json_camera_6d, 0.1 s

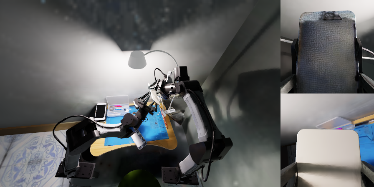R 80 -18 684, -70 5 72, 64 50 59, 71. L 71 20 660, 55 -82 13, -63 -52 -58, 71. Camera 844, 3 -62 -78
{"right": {"position": [0.080, -0.018, 0.684], "rotation": [0.324, -0.867, 0.379, 0.640, 0.496, 0.587], "gripper": 0.071}, "left": {"position": [0.071, 0.020, 0.660], "rotation": [-0.543, -0.241, 0.804, -0.631, -0.515, -0.580], "gripper": 0.071}}

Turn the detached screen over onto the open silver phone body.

{"right": {"position": [0.081, -0.011, 0.685], "rotation": [0.281, -0.872, 0.400, 0.672, 0.476, 0.566], "gripper": 0.030}, "left": {"position": [0.077, 0.023, 0.669], "rotation": [-0.566, -0.208, 0.798, -0.651, -0.480, -0.588], "gripper": 0.092}}
